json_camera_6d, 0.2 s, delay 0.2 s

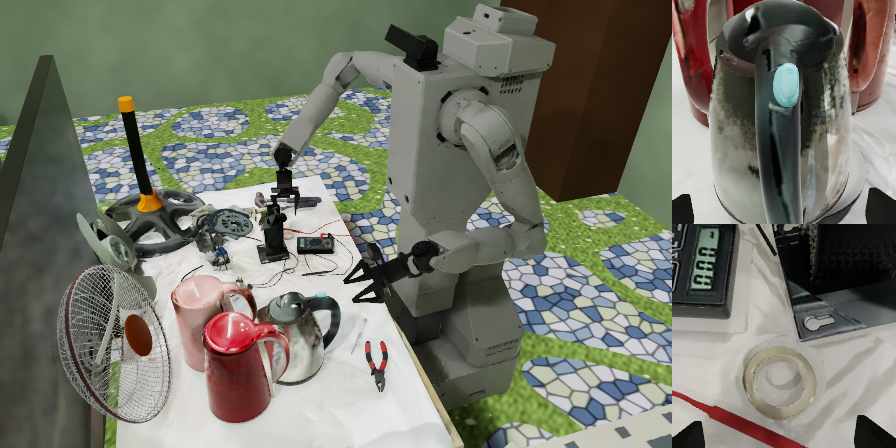R -182 -41 1923, 7 98 -18, -100 6 -7, 61. L 42 170 1360, -91 41 -4, -28 -55 79, 69. Camera 1131, 0 -83 -56
{"right": {"position": [-0.182, -0.041, 1.923], "rotation": [0.058, -0.182, -0.982, -0.996, 0.063, -0.071], "gripper": 0.061}, "left": {"position": [0.042, 0.170, 1.360], "rotation": [-0.302, -0.732, -0.611, -0.278, -0.545, 0.791], "gripper": 0.069}}

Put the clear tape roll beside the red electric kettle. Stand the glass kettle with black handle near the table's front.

{"right": {"position": [-0.184, -0.038, 1.923], "rotation": [0.056, -0.176, -0.983, -0.996, 0.058, -0.067], "gripper": 0.063}, "left": {"position": [0.037, 0.169, 1.361], "rotation": [-0.295, -0.729, -0.618, -0.288, -0.549, 0.785], "gripper": 0.070}}
